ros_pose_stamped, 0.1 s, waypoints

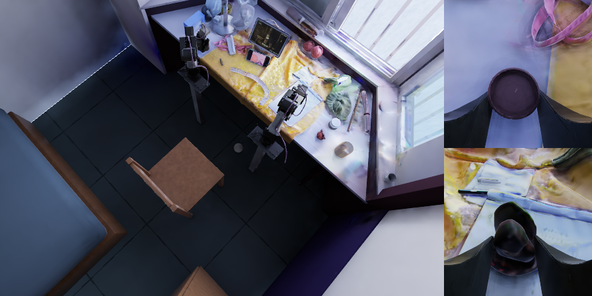R 391 -260 56, 96 19 -19, 19 -98 0, 49. L 223 453 28, 81 -4 -59, -4 -100 2, 50. Camera -580 -503 1650, 21 20 -96, 70 -71 0
right_pose: {position: {x: 0.3905, y: -0.2603, z: 0.0560}, orientation: {x: -0.767, y: -0.072, z: -0.635, w: 0.062}}
right_gripper: {position: 0.0487}
left_pose: {position: {x: 0.2226, y: 0.4526, z: 0.0275}, orientation: {x: 0.892, y: -0.012, z: 0.451, w: 0.016}}
left_gripper: {position: 0.0497}

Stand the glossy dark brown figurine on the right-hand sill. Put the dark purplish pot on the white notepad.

right_pose: {position: {x: 0.3884, y: -0.2607, z: 0.0550}, orientation: {x: -0.770, y: -0.072, z: -0.630, w: 0.061}}
right_gripper: {position: 0.0053}
left_pose: {position: {x: 0.2228, y: 0.4539, z: 0.0298}, orientation: {x: 0.890, y: -0.014, z: 0.455, w: 0.017}}
left_gripper: {position: 0.0074}
